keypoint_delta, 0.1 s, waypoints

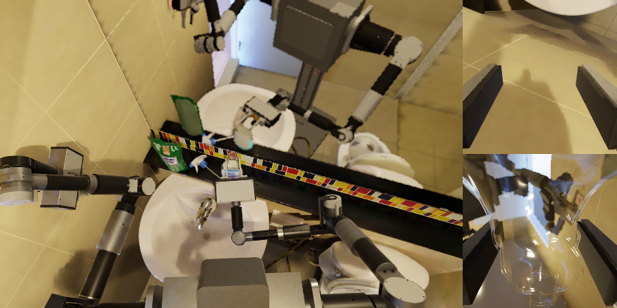R -3 965 503, -7 -21 98, -100 -1 -7, 42. L -449 773 318, -3 97 23, 0 23 -97, 43. Camera 1153, -1 87 49, 100 1 0

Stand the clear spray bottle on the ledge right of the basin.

R508500498493499499506500500 L500500500500500496501498505
